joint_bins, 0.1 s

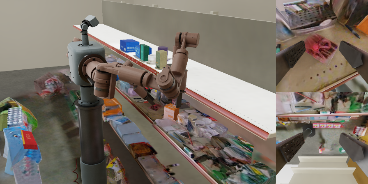R joints -9 34 54 -100 96 137 45, 336 -489 312, -2 0 -100, -1 -100 0, 82. L joints 30 75 -10 -103 157 -77 115, 505 131 59, 66 -24 -71, -34 -94 0, 82. Camera -335 -1656 852, 35 87 -34, 93 -37 0

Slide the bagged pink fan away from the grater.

128 128 128 128 128 128 128 254 129 119 129 129 126 148 140 254
